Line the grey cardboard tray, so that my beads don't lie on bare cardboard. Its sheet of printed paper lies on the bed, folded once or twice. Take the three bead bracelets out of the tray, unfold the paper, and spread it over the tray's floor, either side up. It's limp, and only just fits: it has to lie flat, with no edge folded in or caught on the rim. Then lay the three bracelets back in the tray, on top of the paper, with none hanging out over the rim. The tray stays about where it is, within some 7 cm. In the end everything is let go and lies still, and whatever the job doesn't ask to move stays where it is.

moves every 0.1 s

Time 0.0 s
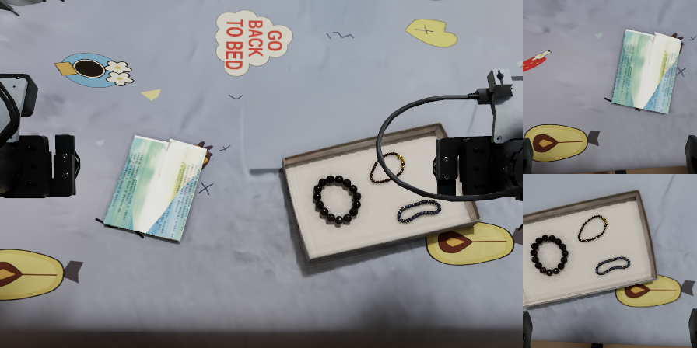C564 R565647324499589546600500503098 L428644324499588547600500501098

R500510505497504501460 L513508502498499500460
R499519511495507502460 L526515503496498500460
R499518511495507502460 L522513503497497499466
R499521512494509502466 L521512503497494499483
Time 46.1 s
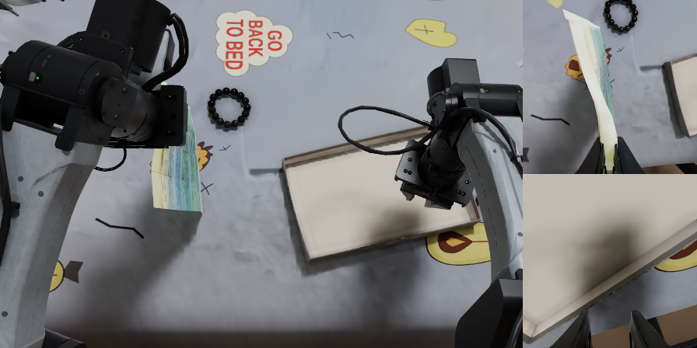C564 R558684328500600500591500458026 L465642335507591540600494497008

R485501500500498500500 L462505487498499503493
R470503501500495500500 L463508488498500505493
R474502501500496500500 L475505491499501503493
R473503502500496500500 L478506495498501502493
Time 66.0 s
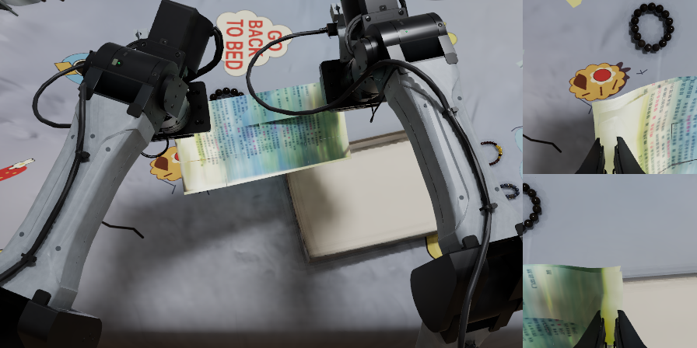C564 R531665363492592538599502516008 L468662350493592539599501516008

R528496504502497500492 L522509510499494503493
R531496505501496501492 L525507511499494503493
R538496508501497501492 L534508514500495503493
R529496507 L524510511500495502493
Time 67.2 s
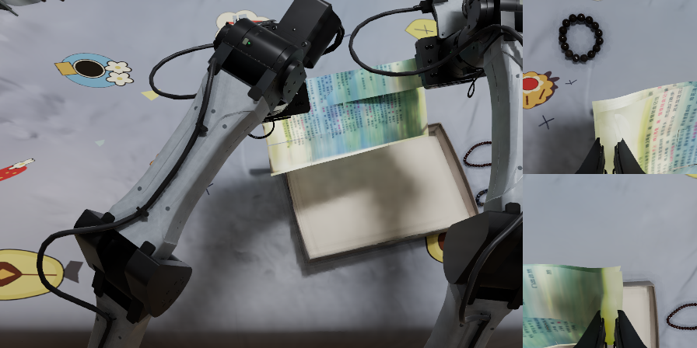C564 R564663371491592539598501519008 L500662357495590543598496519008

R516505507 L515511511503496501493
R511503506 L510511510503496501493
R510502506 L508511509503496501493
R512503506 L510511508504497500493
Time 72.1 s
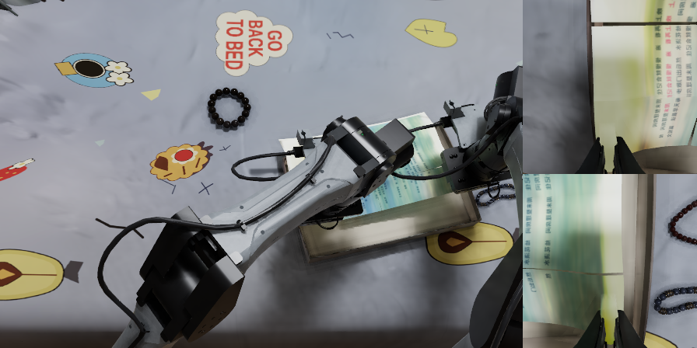C564 R580697340500599516597496522008 L517699327480597512596517521008

R511517473493501491492 L505512472491497497493
R511515478493501491492 L504512477491496498493
R509513481494501491492 L502513480492497499493
R508511484495501492492 L501513483493497499493
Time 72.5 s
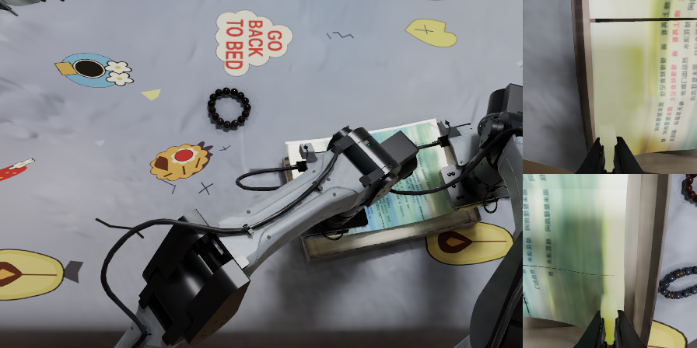C564 R582702335506599510597492522008 L519702322482598505596516522008

R507510487496501494492 L500517485493498500493
R506510490497501495492 L499517488494498500493
R505510492497501496492 L498517490495499501493
R504512491497501496492 L497518490495499501493
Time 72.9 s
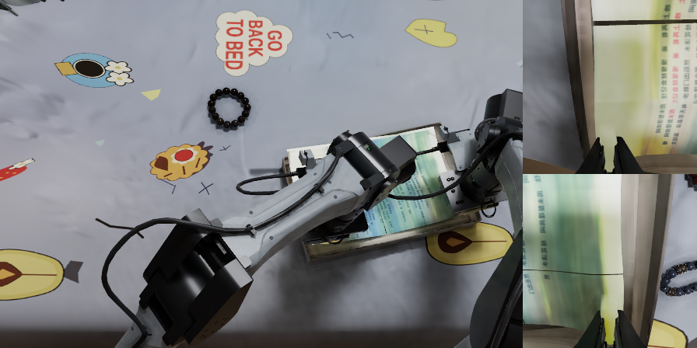C564 R583704334508599509597490521008 L520704320484599502596516522008

R504513491496501496492 L497519491495499501493
R503515490495501497492 L496519491495499502493
R503513492496500497492 L496516492495499502493
R502512492496500498492 L496514492496499502493
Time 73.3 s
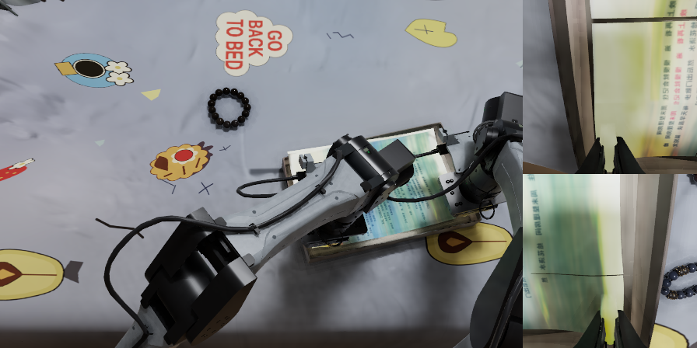C564 R583705333509599508597489521008 L520706320484599500596516522008

R502510491496500498492 L496511493497499501493
R502509492496501498492 L496510493497499501493
R502510492496501498492 L496509493497499502493
R502509492496501498492 L496508493497499501493
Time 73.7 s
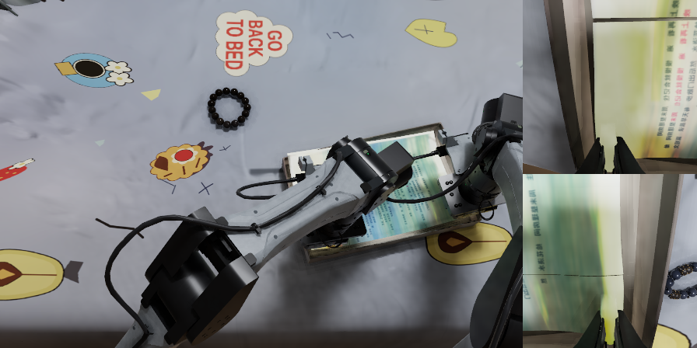C564 R584706333510599507597489521008 L520708319483599499596517522008

R501507493497500498492 L497506494
R501504496 L498504496
R501501499
hold
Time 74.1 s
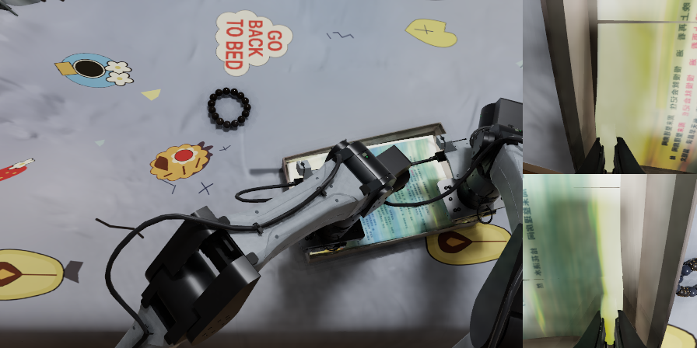C564 R584708331510599505597489522008 L519710318483599497596517522008

hold
hold
hold
hold
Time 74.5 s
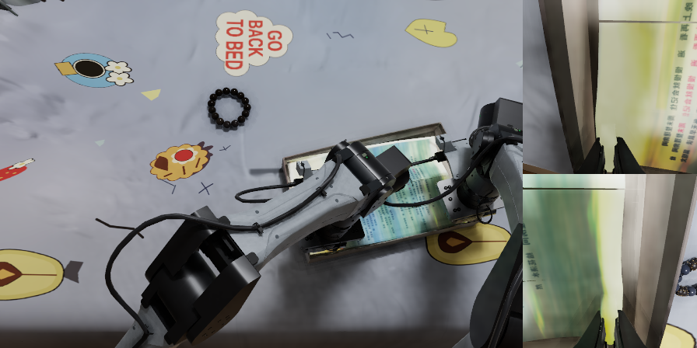C564 R584708331511599504597488522008 L519710318483599497596517522008

hold
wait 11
R500500500501500500514 L500499501500500500514
R500500500501500500507 L500498501500500500508
hold
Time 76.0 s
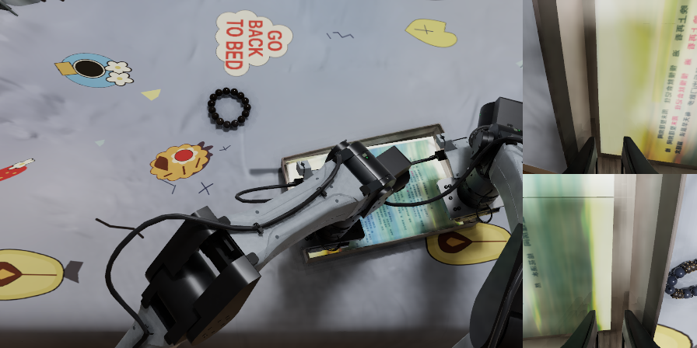C564 R584708332512599505597487522016 L519710318483598498596517522017

R499500498
R498484498 L501483503
R497468499 L501468507
R502464507502505501510 L498468521503500497526
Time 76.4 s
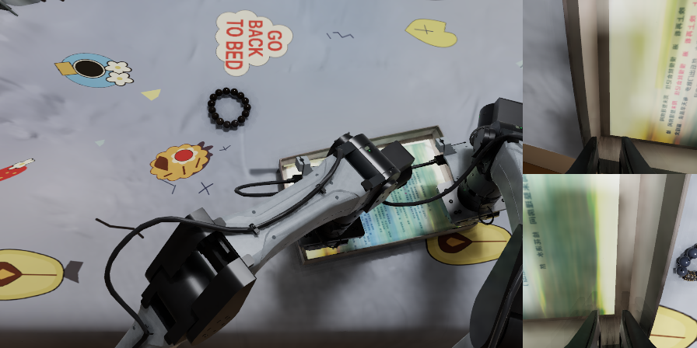C564 R583706329510599500597490522017 L519703318481598497596519522023

R508464519507509499510 L493479533505501496526
R509470518507513500505 L481488540504501497513
R507480512504511500500 L483489534504501498500
R508486512503512501500 L483489534504502497500
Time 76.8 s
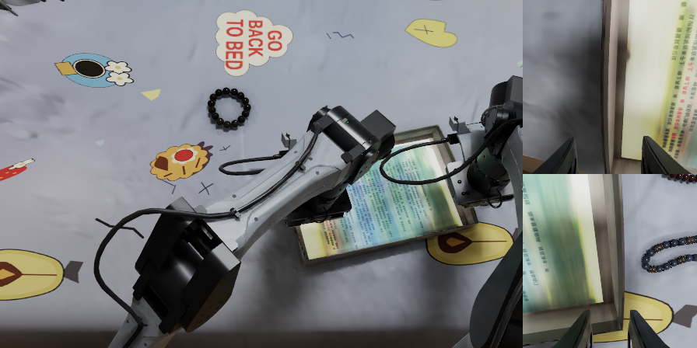C564 R585698333511599503599488513024 L513701327482598499595518524042

R509491511502514502500 L485488535505504496500
R512492512502517502500 L481487542506503495500
R510492510502514502500 L484487536506503496500
R511492512502515502500 L484487536506503496500
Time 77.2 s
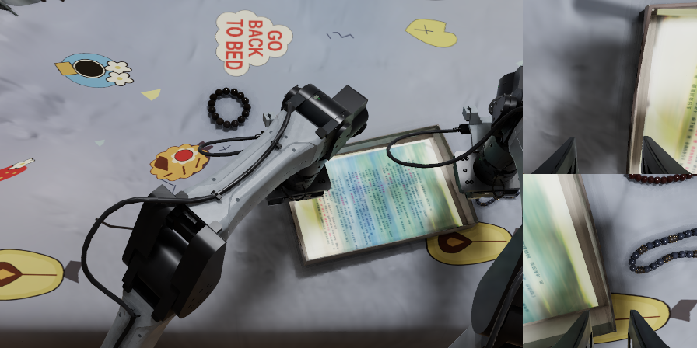C564 R587696335511599502599489500024 L506700336482598501596517524042

R511492513502516503500 L485488538506504495500
R513493515503517503500 L481488544507503495500
R511494511503514503500 L483490537506503496500
R510494511503514503500 L483494536505503497500
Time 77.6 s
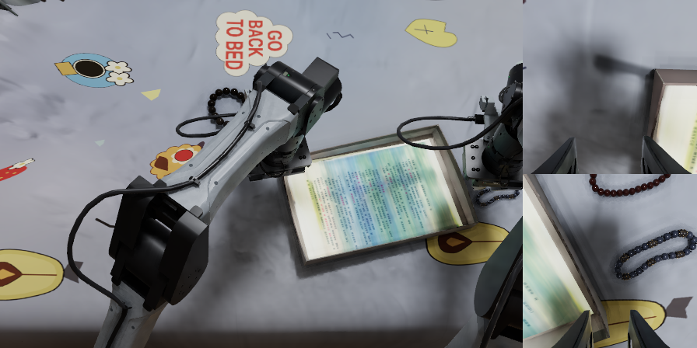C564 R590695338511599501598490486024 L499698346486599506596513524042

R510495512502515503500 L484496538505504497500
R512495515502517504500 L481498544506504497500
R509497512502514504500 L483504536504503498500
R509497512503515503500 L481511535502503500500
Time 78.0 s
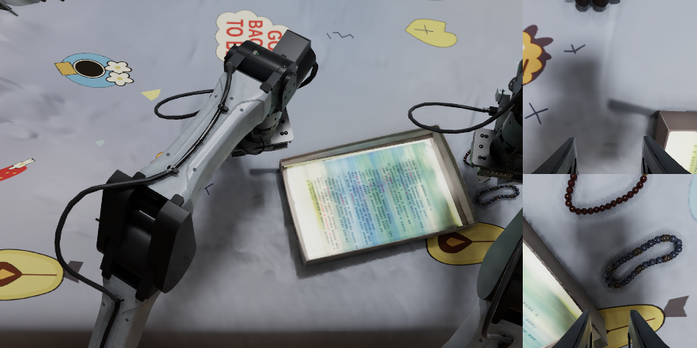C564 R593695341510600499596490472024 L493695356489599512597508523042

R509497513503516504500 L482512537502504500500
R511497514503518504500 L478512543503503499500
R509498512503514504500 L481510535502503499500
R508498511503515504500 L481511536503503499500
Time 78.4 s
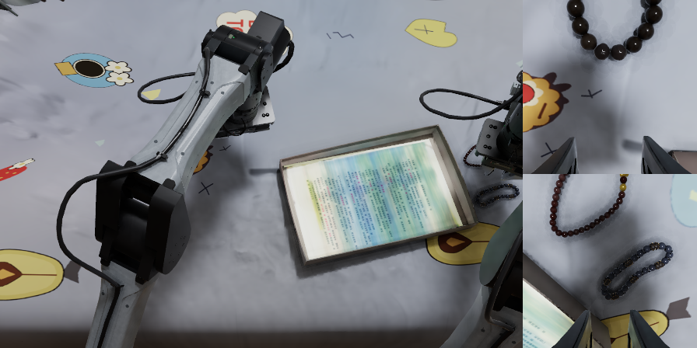C564 R596695344508600499591492459024 L486696366490598515597507523042

R509498512503515504500 L482511538503504498500
R511499514503517504500 L479513542504503498500
R509499511502514504500 L481513533502503498500
R509500511502515504500 L482513532503503498500
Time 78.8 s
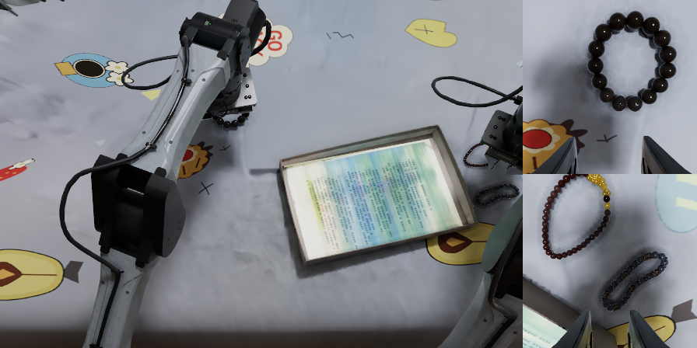C564 R599695347507600498584493447024 L480697376490598520597505523042

R509499512503516504500 L486512532505504497500
R510500513503516504500 L486512532505504496500
R508500510503514504500 L486513526503503497500
R509501512503516504500 L492513518501503497500
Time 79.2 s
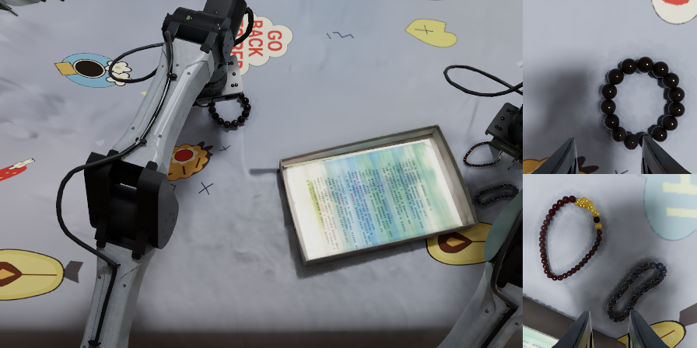C564 R601696350505600498576495436024 L474698384492596526598502522042

R510501512503517504500 L498511511501503498500
R510502512503517504500 L501509508500502498500
R508502509502514504500 L501510505
R507501509502513504500 L501510503498502498500
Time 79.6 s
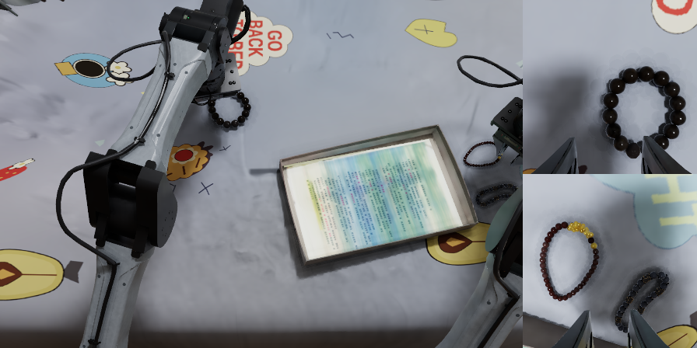C564 R604697352503600498566496425024 L474698386492596528598502521042

R507501509502512503500 L501511504499502498500
R508501509502512503500 L500510503
R508502508502512503500 L498509501
R507501507502510503500 L497509499
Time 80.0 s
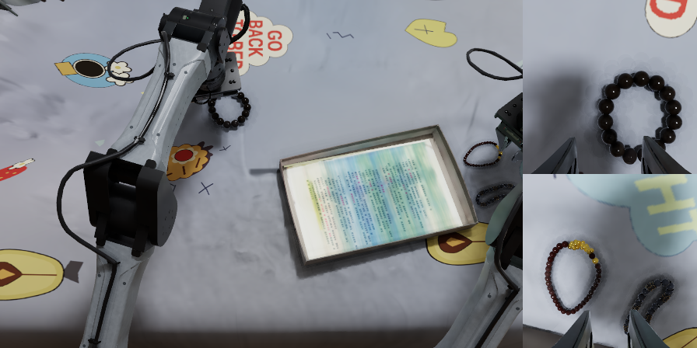C564 R605698354502600498559497419025 L475699387494596528598500519042

R504501505502507503500 L498508499
R503499504502505503500 L499506499
R502499503502503503500 L500502499
R502499503502502503500
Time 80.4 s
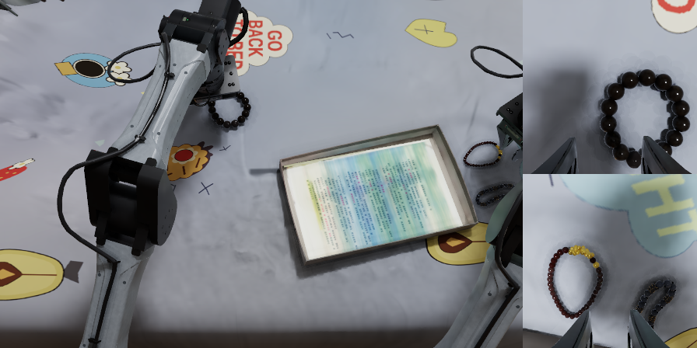C564 R606698355502600499555498417025 L474701386494596527598501519042

R502500502502502502500
R502500501
hold
hold
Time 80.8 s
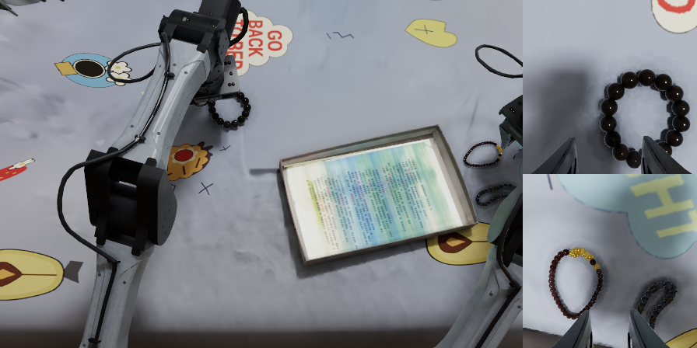C564 R606698355500600500554500416025 L474701386494596527598501519042

hold
hold
hold
R497511502500501500500 L500509500498501500500
R494520503500502500500 L500517500496502501500
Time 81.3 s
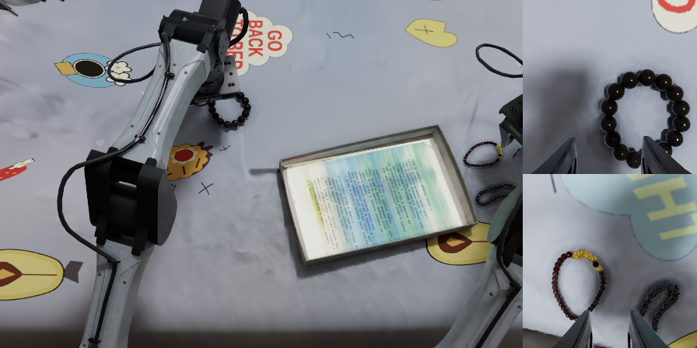C564 R606698356500600501554500416025 L474701386494596527598501519042

R491526500498503501500 L499523500495502501500
R490519495497502502500 L499517501497502501500
R491515497 L499508502
R492514498 L499503502
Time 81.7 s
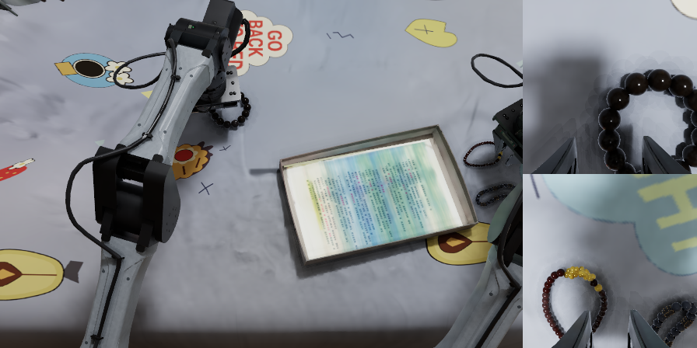C564 R606705356500600500551500414025 L474710386493597522598503517042

R492514497 L499505499
R492513497 L499498500
R491511497 L499494501
R492510497 L499496500
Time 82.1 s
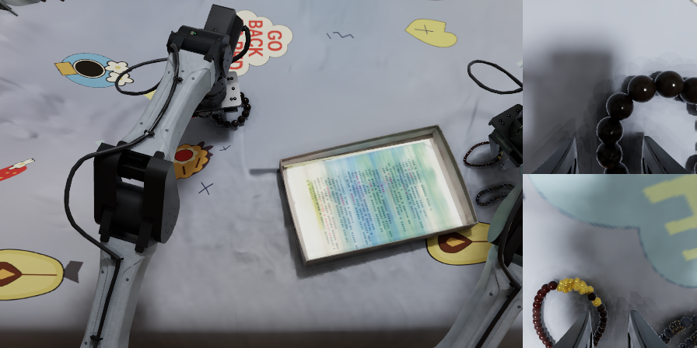C564 R606709356499600500550500414025 L474713386493597522598503517042

R492510497 L498499499
R491510497 L498501499
R491507498 L498501499
R491505497 L498501498
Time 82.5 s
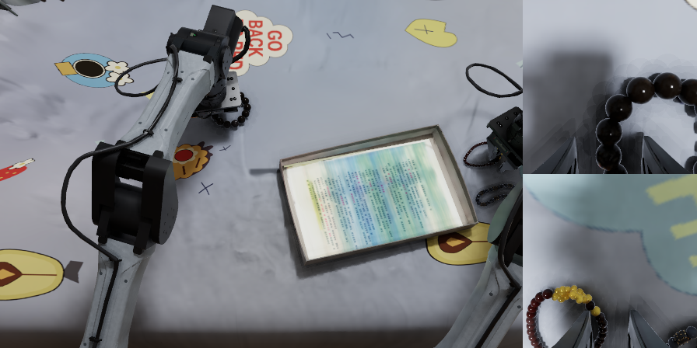C564 R606710356499600500550500413025 L474713386494597523598502517042

R491505497 L498501498
R491505497 L498501498
R491505497 L498501498
R491505497 L498501498
R491505497 L498501498
R491505497 L498501498
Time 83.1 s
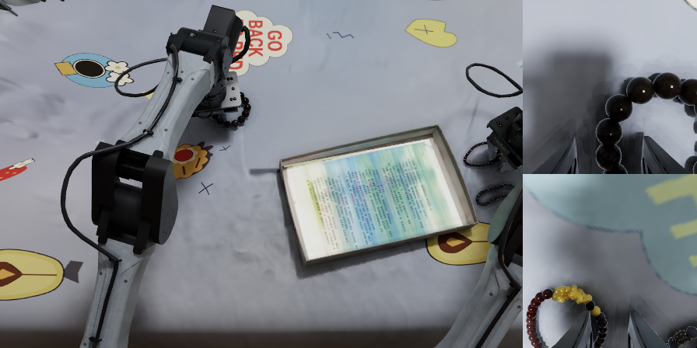C564 R606710356499600500550500413025 L474713386494597523598502517042

R491505497499499500475 L498501498499500500460
R491504497499499500475 L498501498499500500460
R490504497498499501494 L499500498499500500483
R491504497498498501500 L499501498499501500487
